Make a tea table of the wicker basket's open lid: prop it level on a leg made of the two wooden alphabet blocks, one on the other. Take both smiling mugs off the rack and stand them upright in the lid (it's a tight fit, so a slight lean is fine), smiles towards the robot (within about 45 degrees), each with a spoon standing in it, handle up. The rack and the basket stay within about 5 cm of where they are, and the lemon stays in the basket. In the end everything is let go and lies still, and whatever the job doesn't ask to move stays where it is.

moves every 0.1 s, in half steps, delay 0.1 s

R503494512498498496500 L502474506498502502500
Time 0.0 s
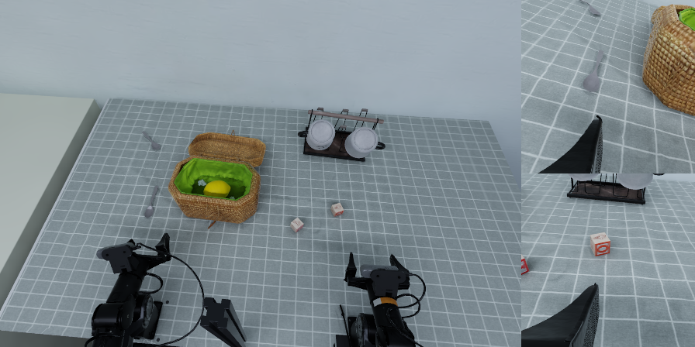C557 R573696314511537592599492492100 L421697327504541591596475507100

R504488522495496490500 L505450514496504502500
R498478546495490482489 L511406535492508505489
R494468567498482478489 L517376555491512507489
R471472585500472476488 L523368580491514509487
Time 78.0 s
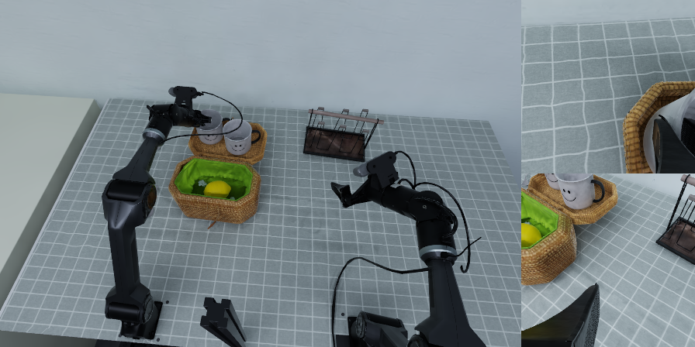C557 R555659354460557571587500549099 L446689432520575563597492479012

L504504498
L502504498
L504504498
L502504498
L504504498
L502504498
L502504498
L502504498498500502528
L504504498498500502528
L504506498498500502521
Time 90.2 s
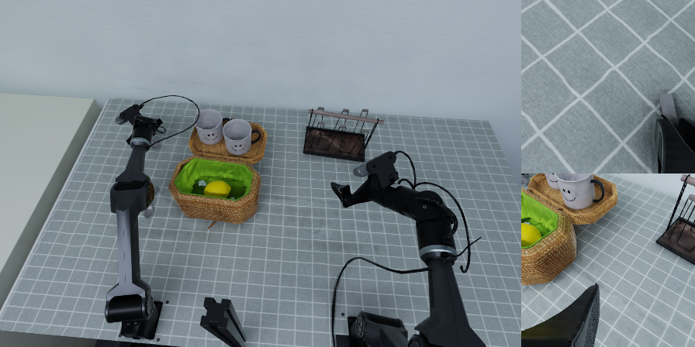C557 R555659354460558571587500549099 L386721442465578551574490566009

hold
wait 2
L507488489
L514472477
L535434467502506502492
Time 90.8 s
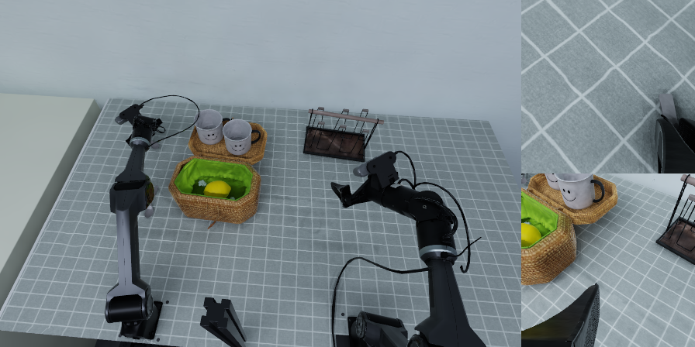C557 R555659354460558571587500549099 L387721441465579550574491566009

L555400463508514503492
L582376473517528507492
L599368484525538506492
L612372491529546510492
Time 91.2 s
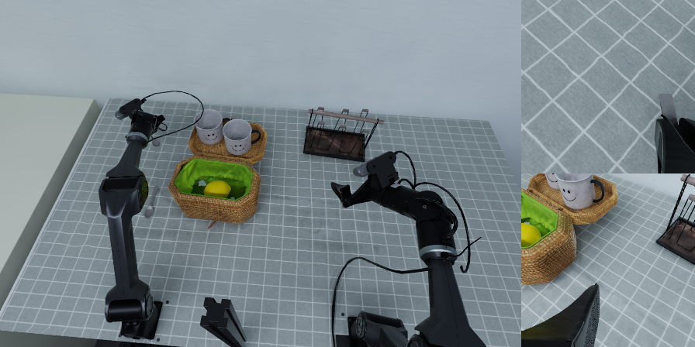C557 R555659354460558571587500549099 L396705435469577556580489559009

L618378490529550512492
L628388489531550509492
L632392489533550509492
L640402488535550509492
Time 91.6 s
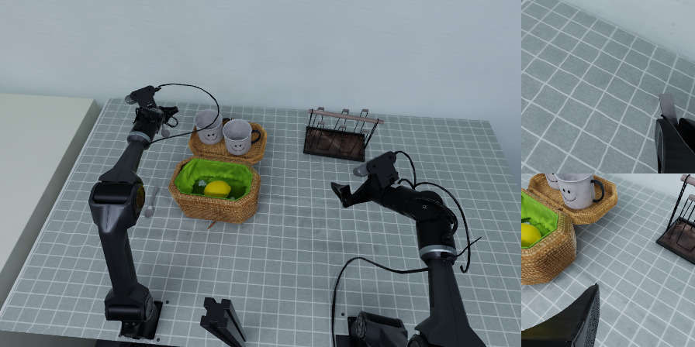C557 R555659354460558571587500549099 L415684433483565574593486534009

L643408488535550509492
L649418488537550507492
L653426487539550507492
L659436487539550505492
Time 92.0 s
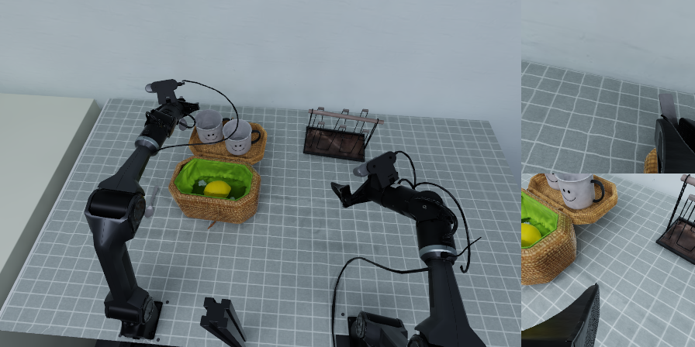C557 R555659354460558571587500549099 L438669432503549587599488504009

L663446486541550505492
L665456484541548505492
L665464482540546503492
L651494481534540501492
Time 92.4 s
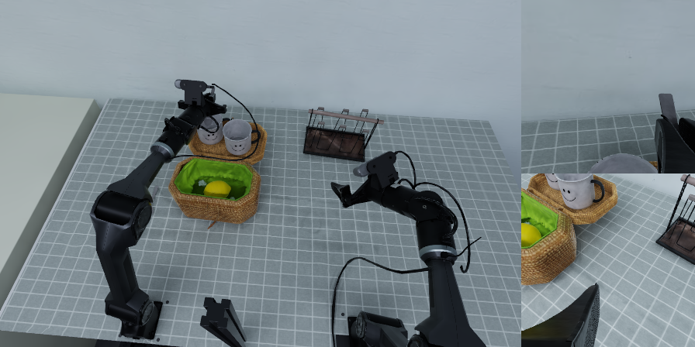C557 R555659354460558571587500549099 L465659430527530591596492474009

L635526483528534502492
L583564485514522503492
L537586487504510502492
L511586491
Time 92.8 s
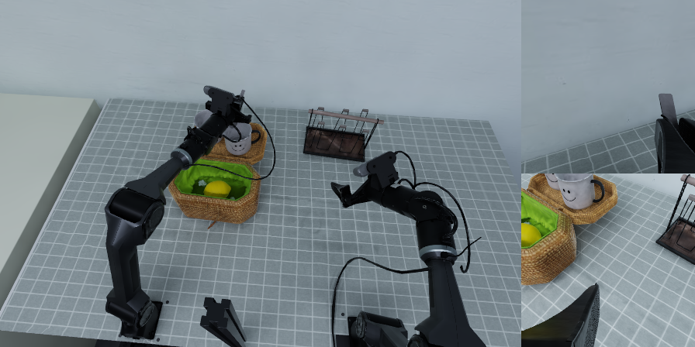C557 R555659354460558571587500549099 L484663427543518588590499456009

L502580498500498500492
L500574502502494500492
L500572502504494500492
L502550498
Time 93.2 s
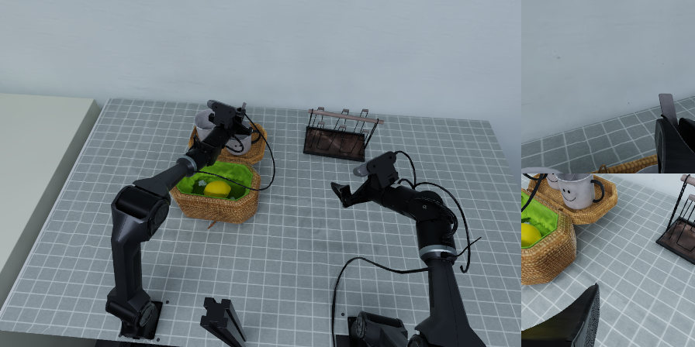C557 R555659354460558571587500549099 L484675426542519589590500457009

L504530496
L504512496
L504506498
L504508498
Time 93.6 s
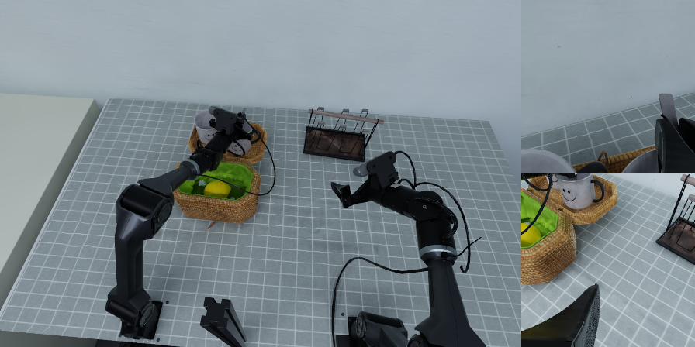C557 R555659354460558571587500549099 L484679426541518589591500458009

L504508498
L504510498
L504508498
L502510498
L502510496
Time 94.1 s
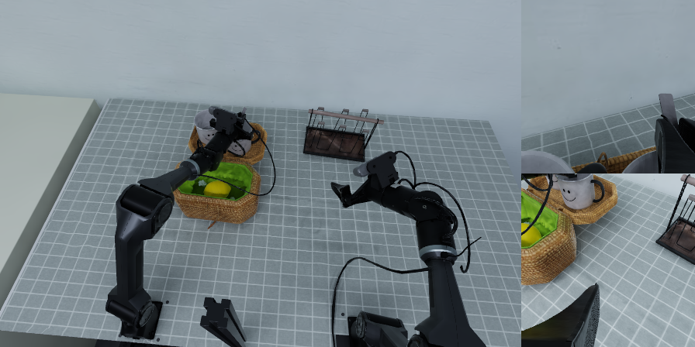C557 R555659354460558571587500549099 L484679426541517590591500458009

L502510496
L502510498
L502508498
L502508498
L504512496
L506516496
L506514496498500500514
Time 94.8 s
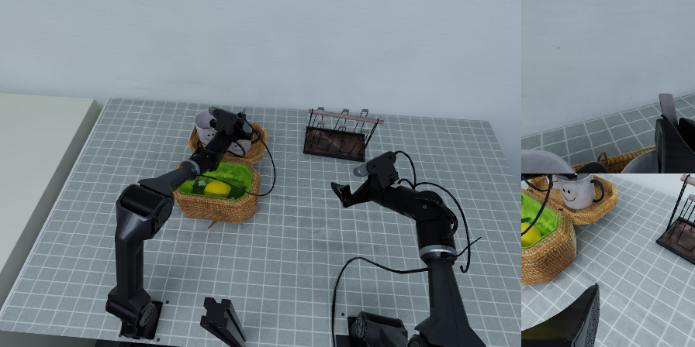C557 R555659354460558571587500549099 L484679426541517590591500458009

L504514496498500500512
L502512496498500500508
L502512496
L502512496
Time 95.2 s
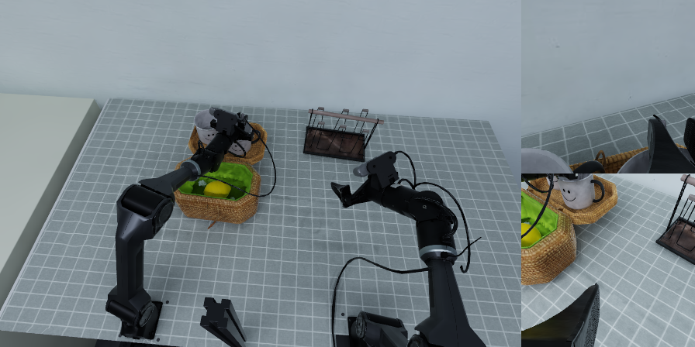C557 R555659354460558571587500549099 L485679426541517590591500458020

L502512496
L495490484
L490464473
L470422450496498502500
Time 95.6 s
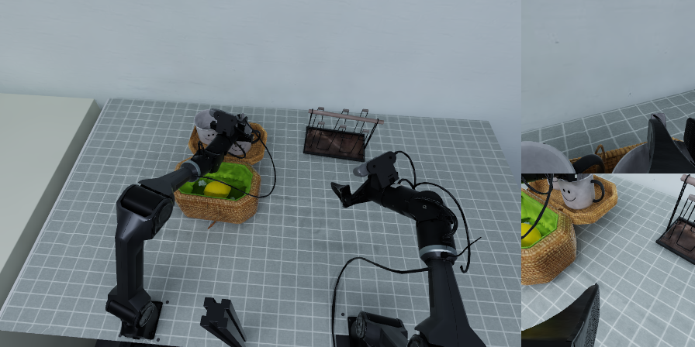C557 R555659354460558571587500549099 L484680425541518589591500458020

L452392436496496502500
L412422431485490509500
L378464434473486516500
L354514440462480521500
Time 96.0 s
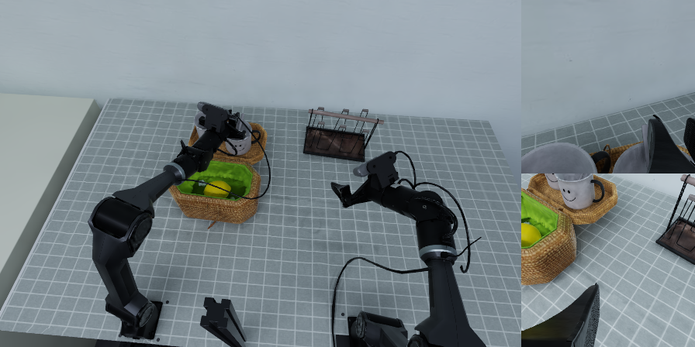C557 R555659354460558571587500549099 L476665415538523590592501460020

L347538441458478524500
L352552438454480522500
L356558434452480520500
L362566431449482516500
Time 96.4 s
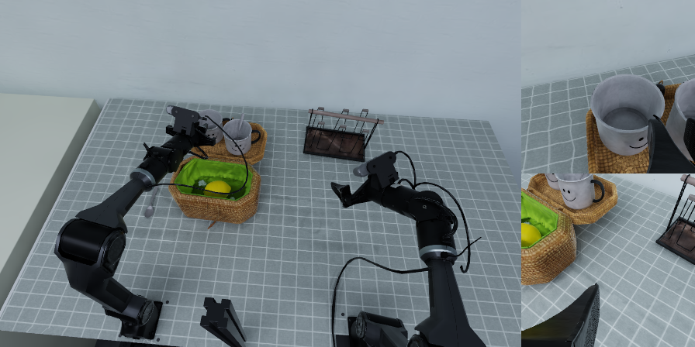C557 R555659354460558571587500549099 L452670405524547585596505471020

L367574427445482513500
L375584426441484509500
L383592423438484505500
L391600421434486500505
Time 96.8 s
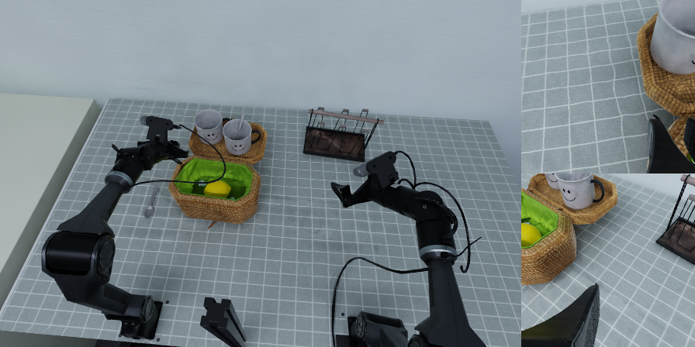C557 R555659354460558571587500549099 L430681394511572569598504480020

L399608420429486496505
L409614423427488488500
L418614427426490484500
L439594439440492481500
